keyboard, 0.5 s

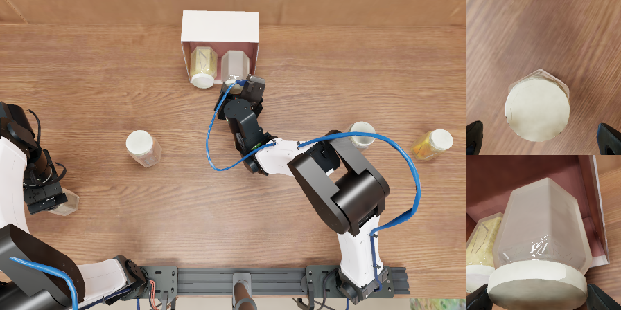R 18 714 418, -14 34 93, 93 37 0, 64. L -407 671 132, -29 94 -17, -49 0 87, 81. Camera 791, 2 95 31, 100 -2 0

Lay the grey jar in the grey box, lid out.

R> d10 f3 w33 i1 j1 x41 L> a1 f6 s3 x1
